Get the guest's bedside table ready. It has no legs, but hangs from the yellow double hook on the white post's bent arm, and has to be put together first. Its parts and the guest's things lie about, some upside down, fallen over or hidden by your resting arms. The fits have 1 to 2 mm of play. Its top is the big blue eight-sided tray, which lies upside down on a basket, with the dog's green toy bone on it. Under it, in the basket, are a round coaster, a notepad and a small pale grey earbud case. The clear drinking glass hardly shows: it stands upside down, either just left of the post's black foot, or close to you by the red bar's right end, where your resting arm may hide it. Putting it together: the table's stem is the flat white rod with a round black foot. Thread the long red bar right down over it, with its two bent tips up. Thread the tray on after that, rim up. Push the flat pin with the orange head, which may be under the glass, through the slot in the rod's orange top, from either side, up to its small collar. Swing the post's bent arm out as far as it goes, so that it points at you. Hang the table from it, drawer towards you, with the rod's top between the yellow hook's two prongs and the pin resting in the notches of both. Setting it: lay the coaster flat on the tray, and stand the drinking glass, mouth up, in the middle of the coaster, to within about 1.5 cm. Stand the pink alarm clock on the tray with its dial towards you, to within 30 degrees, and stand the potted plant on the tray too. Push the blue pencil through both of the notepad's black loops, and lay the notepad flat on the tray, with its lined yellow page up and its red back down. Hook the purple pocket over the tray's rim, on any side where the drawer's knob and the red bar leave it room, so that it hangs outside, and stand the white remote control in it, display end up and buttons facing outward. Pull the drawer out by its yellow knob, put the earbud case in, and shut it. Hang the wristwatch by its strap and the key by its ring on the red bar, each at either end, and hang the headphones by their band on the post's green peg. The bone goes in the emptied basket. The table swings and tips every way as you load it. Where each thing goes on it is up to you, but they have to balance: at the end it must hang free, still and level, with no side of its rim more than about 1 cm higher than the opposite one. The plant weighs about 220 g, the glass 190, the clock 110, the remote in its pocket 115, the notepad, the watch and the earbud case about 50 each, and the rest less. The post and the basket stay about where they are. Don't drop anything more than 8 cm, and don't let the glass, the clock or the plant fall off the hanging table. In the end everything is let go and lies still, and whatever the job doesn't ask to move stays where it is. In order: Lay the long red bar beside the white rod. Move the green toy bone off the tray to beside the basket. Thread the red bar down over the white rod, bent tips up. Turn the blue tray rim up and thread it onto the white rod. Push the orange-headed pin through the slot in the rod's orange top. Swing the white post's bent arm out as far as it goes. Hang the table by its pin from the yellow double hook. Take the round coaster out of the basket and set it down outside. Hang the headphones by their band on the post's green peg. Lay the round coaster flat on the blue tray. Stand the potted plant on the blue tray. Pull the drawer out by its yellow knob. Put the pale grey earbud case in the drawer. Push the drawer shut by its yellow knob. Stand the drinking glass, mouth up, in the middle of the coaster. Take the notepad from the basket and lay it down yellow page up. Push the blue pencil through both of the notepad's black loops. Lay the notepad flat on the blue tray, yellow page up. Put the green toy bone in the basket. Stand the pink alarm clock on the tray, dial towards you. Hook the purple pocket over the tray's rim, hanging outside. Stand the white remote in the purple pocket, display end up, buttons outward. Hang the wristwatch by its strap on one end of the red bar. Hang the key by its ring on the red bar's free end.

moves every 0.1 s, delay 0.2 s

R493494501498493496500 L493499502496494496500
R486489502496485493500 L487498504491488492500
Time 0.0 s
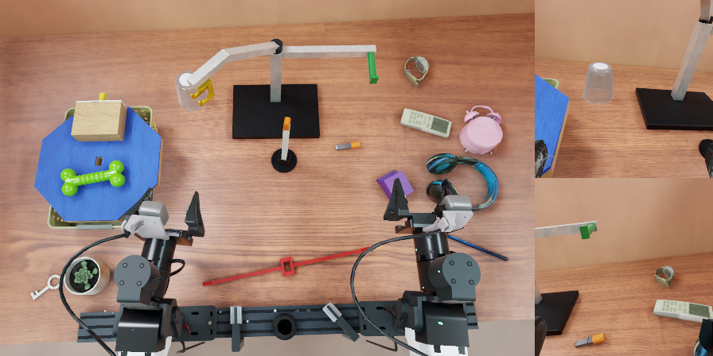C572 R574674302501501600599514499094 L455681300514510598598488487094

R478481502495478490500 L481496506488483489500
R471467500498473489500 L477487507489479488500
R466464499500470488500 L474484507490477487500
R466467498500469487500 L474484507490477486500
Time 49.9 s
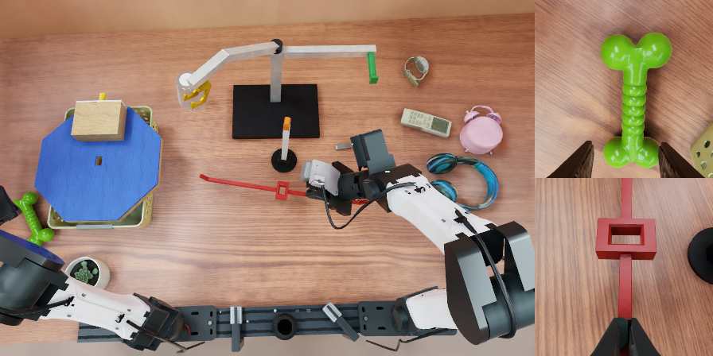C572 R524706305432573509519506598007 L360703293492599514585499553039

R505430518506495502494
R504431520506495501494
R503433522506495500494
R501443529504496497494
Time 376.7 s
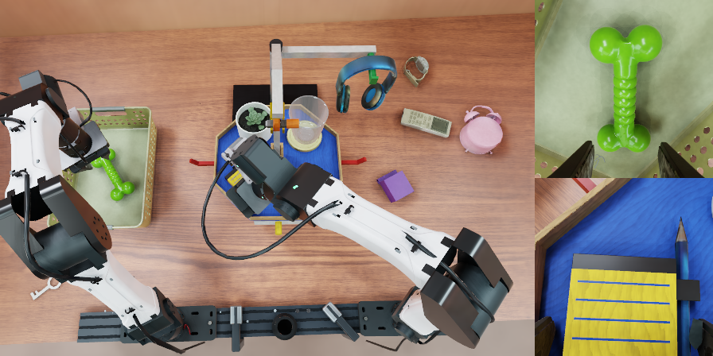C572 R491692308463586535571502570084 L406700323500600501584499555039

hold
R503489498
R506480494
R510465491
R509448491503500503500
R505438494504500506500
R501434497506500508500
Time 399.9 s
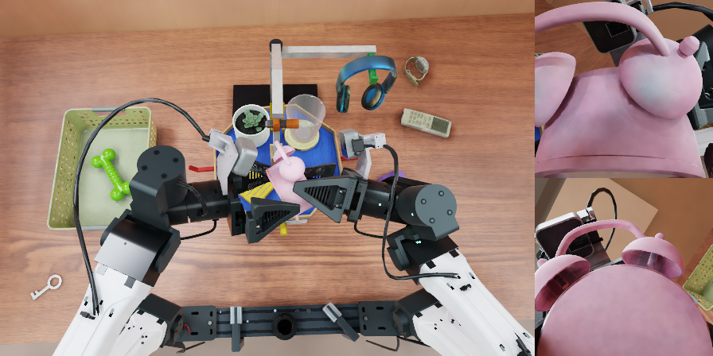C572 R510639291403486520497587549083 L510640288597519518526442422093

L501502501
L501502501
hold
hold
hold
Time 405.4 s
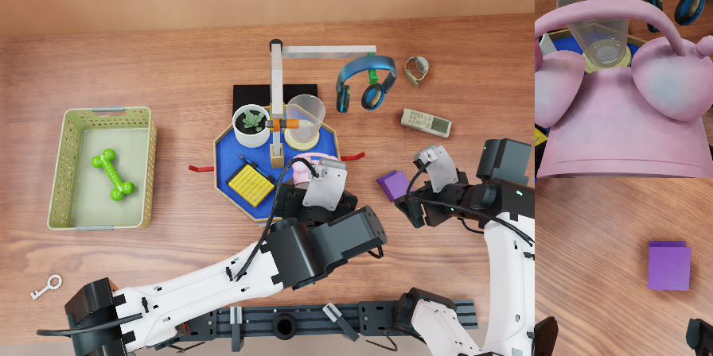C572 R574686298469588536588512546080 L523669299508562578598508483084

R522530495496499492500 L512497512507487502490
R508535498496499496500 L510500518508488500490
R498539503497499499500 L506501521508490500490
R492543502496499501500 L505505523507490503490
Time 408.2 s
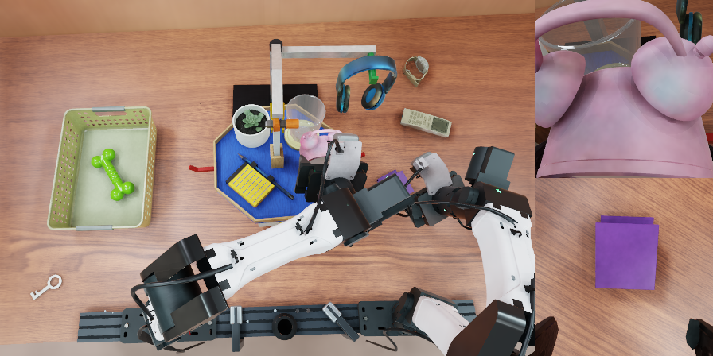C572 R582705302481592535588500547080 L528679316486555582598519505084

L500498500
hold
hold
L500498499
L500498499
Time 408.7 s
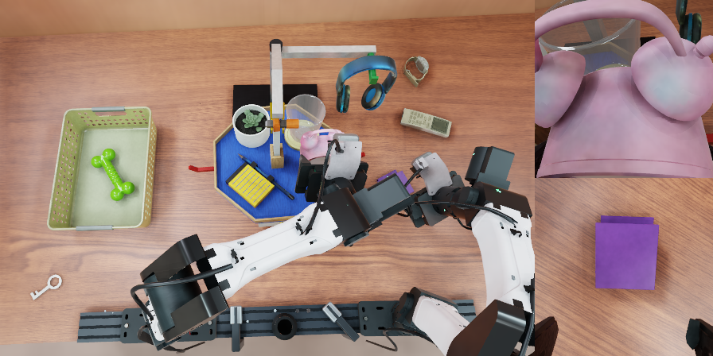C572 R582705302481592535588500547080 L528679316486555582598519505084

L500498500
L500498500
L500498500
L500498500
L500498499
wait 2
L499504499501499501490
L497508499
L497512499502498502490
L498509499502498502490
L499507500
L500510500
L501512499
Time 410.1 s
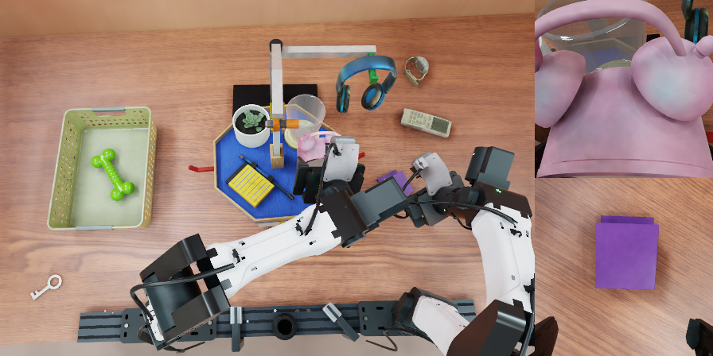C572 R582705302481592535588500547080 L527680316484554583598520506084

L499513500501499503490
L498513500501499504490
L498512500501499504490
L499511500501500504490
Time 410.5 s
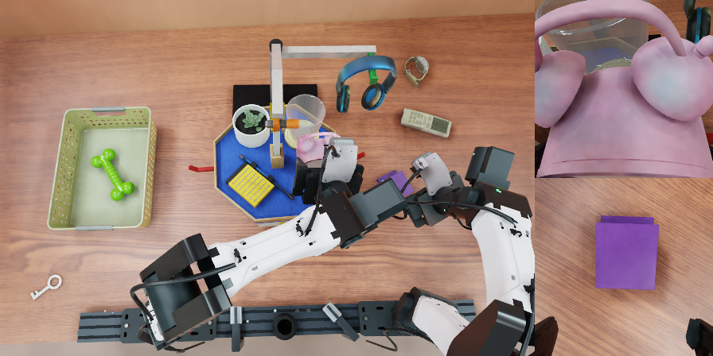C572 R582705302481592535588500547080 L526682316484554583598520506084

L500510500501500503490
L500509500500500503490
L501509499499500503490
L501509499
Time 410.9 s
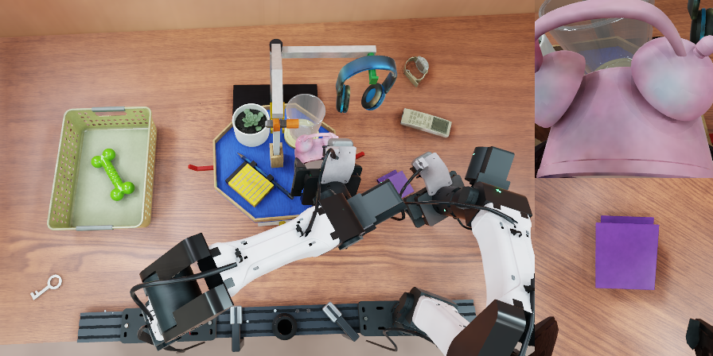C572 R582705302481592535588500547080 L526682316483552584598520507084

L501509499
L501508499
L501508499
L501507499
L502506499
L502505499
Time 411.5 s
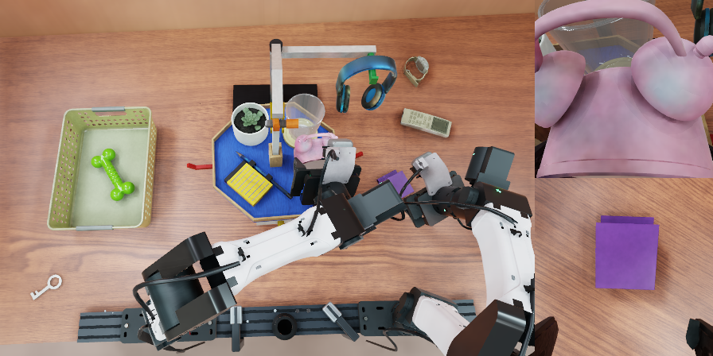C572 R582705302481592535588500547080 L525683316481550584597522509084

L502505499
L503505499
L503504498
L503504499
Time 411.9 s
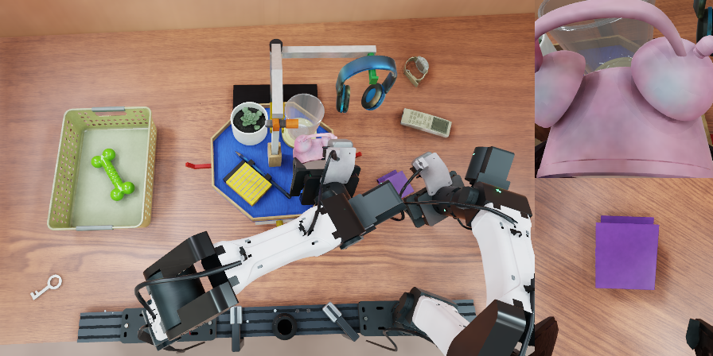C572 R582705302481592535588500547080 L525683316480550584597524509084

L502503499
L502503499
L503503499
L502503499
L502503499
L502503499
L502503499
R497512505 L501500500499500499490
R494524510500501500500 L500498500500500500490
R491533509498502501500 L500498500500500500514
R490536507496503501500 L500498500500500500510
R492533507496504501500 L500498500501500499509
R493531506496504501500 L498490502504499500500
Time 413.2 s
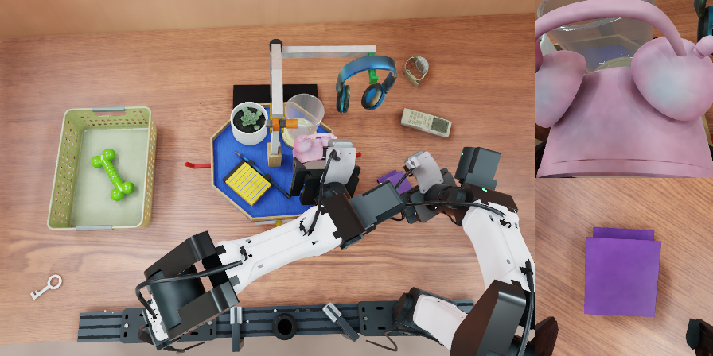C572 R581713306481590538588498548080 L526686316482553583597524506092

R496520502496504500500 L499477492505498500500
R498510499496503500500 L501471483505498500500
R500503499498503500500 L506467482506499497500
R501502500 L509464486508499494500
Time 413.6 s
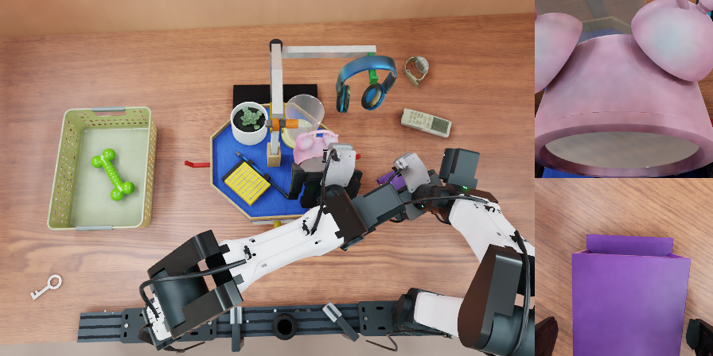C572 R579720308481591536588500547080 L525687313480556580596527505092

L505464491508498495500
L503464493508498495500
L503465495508498495500
L502468496508498496500
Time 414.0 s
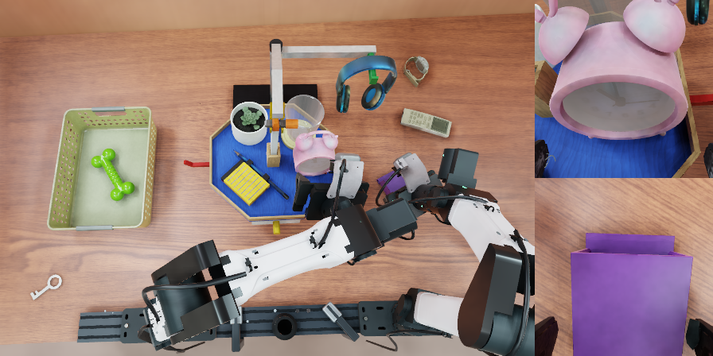C572 R579721308481592536589500546080 L527682307481557580596526504092

L502469497509498496500
L502471498509499496500
L501472498508499497500
L500471499508499498500
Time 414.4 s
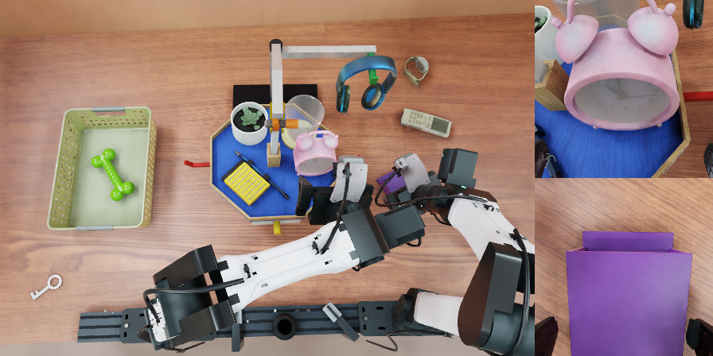C572 R579721308482592535589500545080 L528679304481558580597524505092

L501472500509499498500
L501475502509499498500
L500478503508500498500
L499479504508500499500
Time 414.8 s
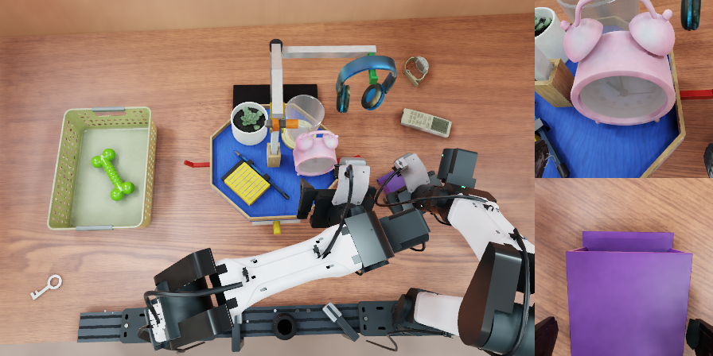C572 R579721308482592535589500545080 L528677302481558579597524506092

L499480504508500500500
L498480504508500500500
L499481504507500499500
L499484503506500499500
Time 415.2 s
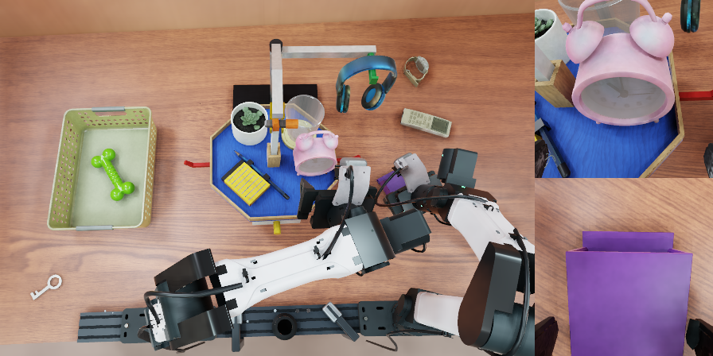C572 R579721308482592535589500545080 L529676303481556581597524506092

L499486502504500499500
L499489501
L499493500
L499497500
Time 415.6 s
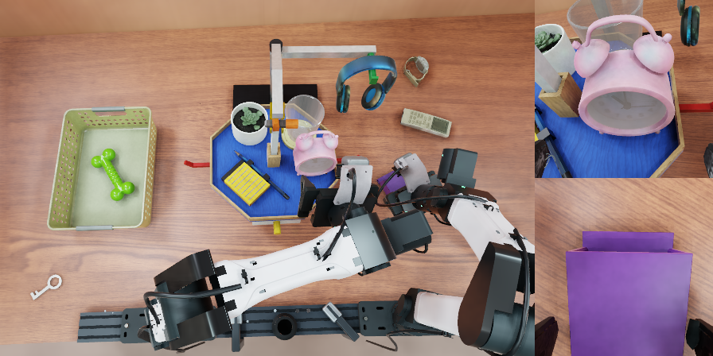C572 R579721308482592535589500545080 L529673304481552583597523508092

hold
L500502499
L500502499
L500502500
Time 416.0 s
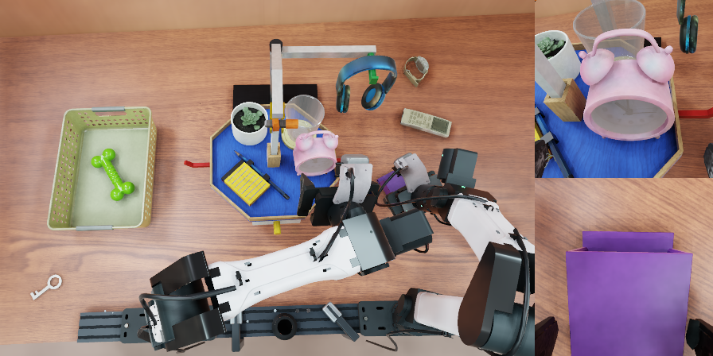C572 R579721308482592535589500545080 L528671304482552583597522508092

L500502500
L500502500
L500502499
L500502499
L500502500
L500502500
L500502500
L500502499
L500502499
hold
R500499501500500500460 L499487499496499495500
R500499501500500500460 L498472499492499490500
R500499501500500500460 L500472500493498488500
R500499501500500500460 L499466500492498485500
R500499501500500500460 L496464501489497485500
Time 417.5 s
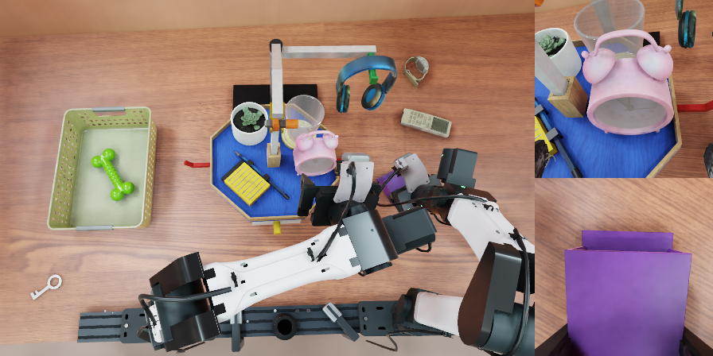C572 R579721308482592535589500545051 L529666302485557580598518506092

R500499501500500500460 L497468501490497485500
R500492501 L495466500488497482500
R500485501 L492467497486497481500
R500473502 L487468495484496479500
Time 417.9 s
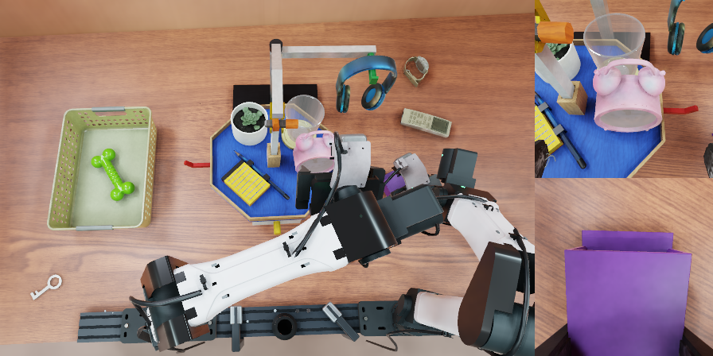C572 R579721307482592535589501545051 L527655302491567574600507506092

R500462505504500499490 L484470493483496477500
R494454507510499498490 L484479492484497479500
R487452505513498498490 L486486491486498481500
R483454501513498499490 L487492490487498484500
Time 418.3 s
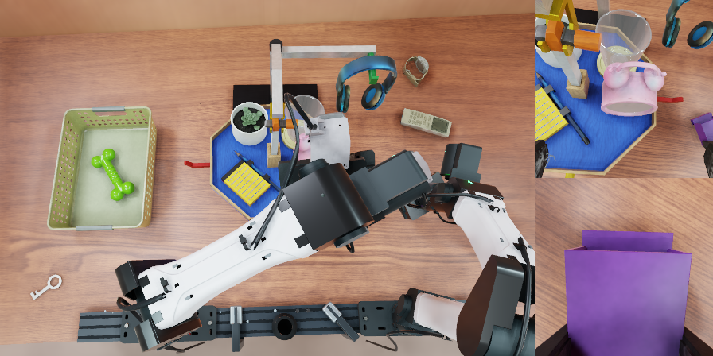C572 R578713307481592534589501546051 L521645301502578562599489511092

R488466501509500500490 L491497492489499489500
R488467501509500500490 L488501493489499491500
R484465499510500501490 L486504493488499491500
R480457499513499500490 L482503492487498489500
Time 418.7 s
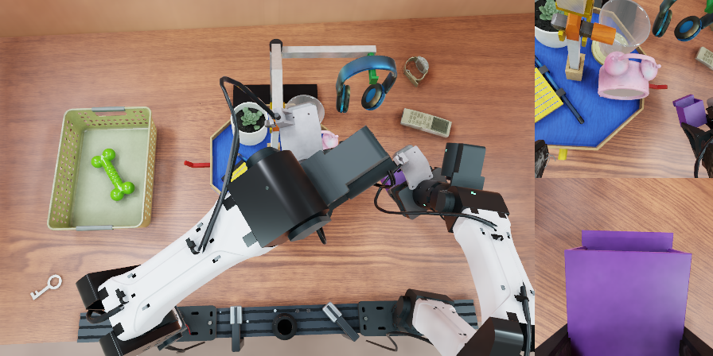C572 R572702306480588542587495550051 L518640299514583554596475513092

R486463501511500500490 L486502492490499491500
R486465500511501501490 L487504492490499491487
R484466497511501501490 L486507492489499490487
R479460496513500501490 L483507492488499489493
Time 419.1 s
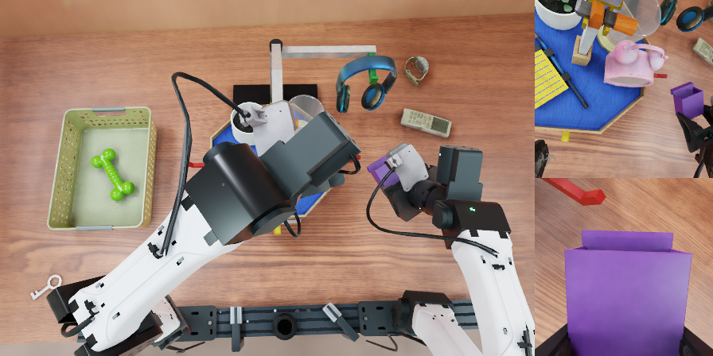C572 R566692306478583551584490553051 L512639297520585548593468517089

R485467498510501500490 L488505493490500491500
R484469497511502500490 L489505492490501490500
R480471495513502500490 L487507492488501489500
R475467494516501501490 L483508491487501488500
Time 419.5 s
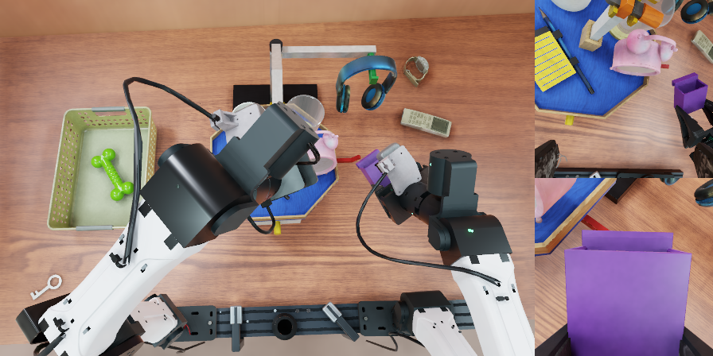C572 R558682305475577559582483555051 L505639294529587540588459524080

R473470495518502501490 L481505488487502486500
R473477494518503501490 L481504487486502484500
R480487494515504501490 L485504488487503485500
R483497494514505500490 L490511487486504485500
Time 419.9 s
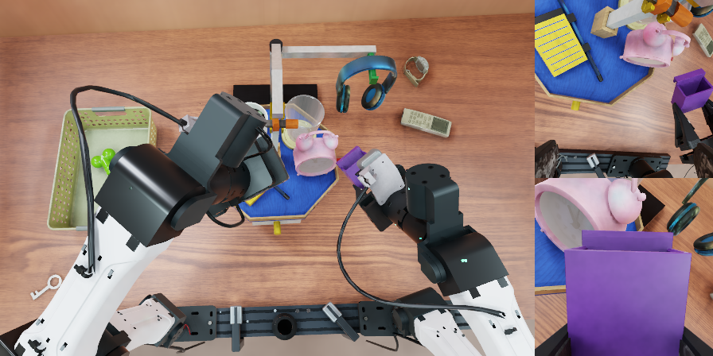C572 R544670302468562571576473558051 L496639293538586532581452532080

R480501494515505499490 L492517487485504485500
R484503495513506499490 L495517490487504486500
R485507496514507499490 L509521495491504490500
R483507496517506499490 L521528500495504493500
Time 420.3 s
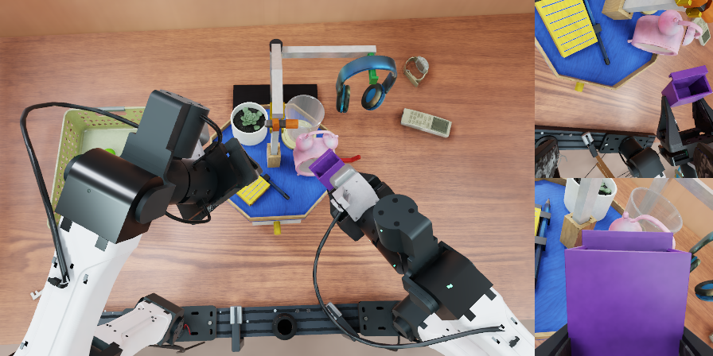C572 R531667298462548579573464558051 L490643290549584522574446540080

R487509496514506498490 L520528501496503496500
R489513497513506496490 L512520498494501498500
R488511498514506497490 L506510497495500498500
R487512497514504495490 L505505498497500498500
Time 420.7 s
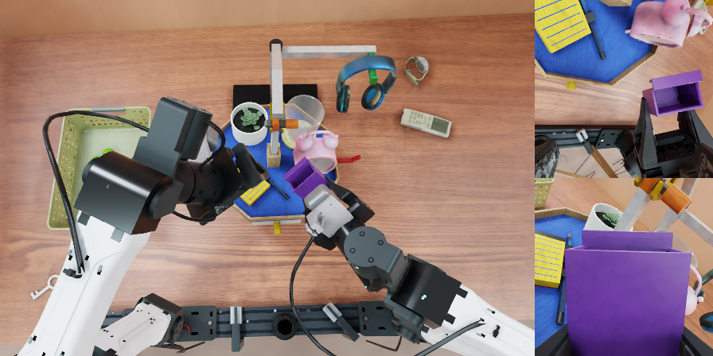C572 R521667296458532585574458552051 L494650291553582519573444539080

R497513499510505494490 L504505498497500498500
R500512500509505493490 L504505498497500498500
R500508500509504495490 L504505499497500498500
R498509499508503495490 L503504499
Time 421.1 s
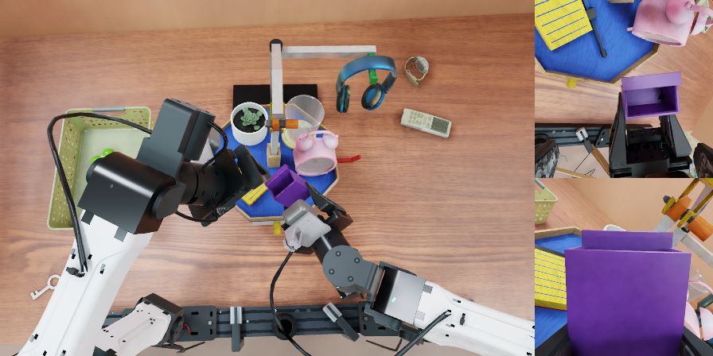C572 R513668295457521588573451547051 L495650290554582519573443539080

R500512499506503494490 L502502499
R501511499505503495490 L501502500
R502509499505503496490
R502509499504503496490
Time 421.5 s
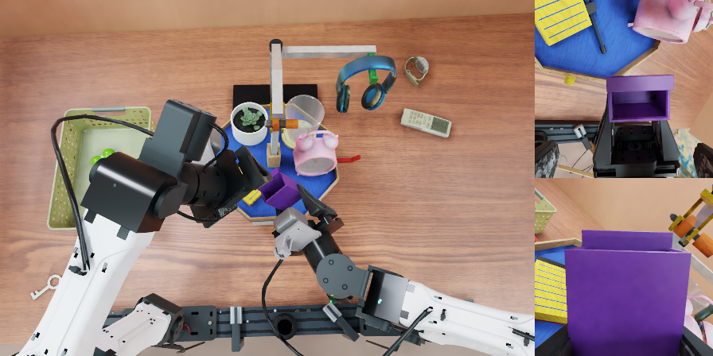C572 R510668294457514589573447544051 L495650290555582517572443540080

R501509499504503496490
R503509500504503496490
R506509501503503496490
R508509501501503496490
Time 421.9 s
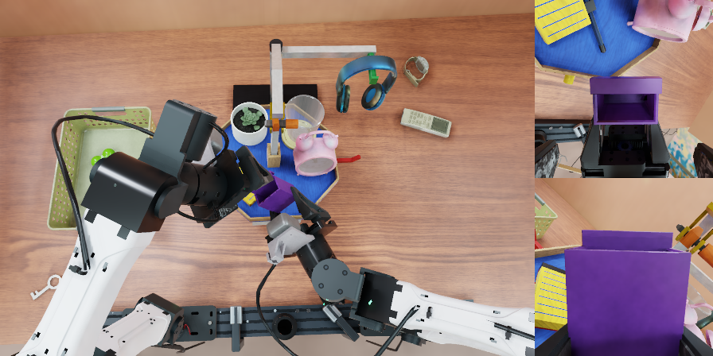C572 R507669293456511589572445542051 L495651290555582517572443540080

R508507501501503497490
R508506501500503498490
R508507501500503498490
R507505501
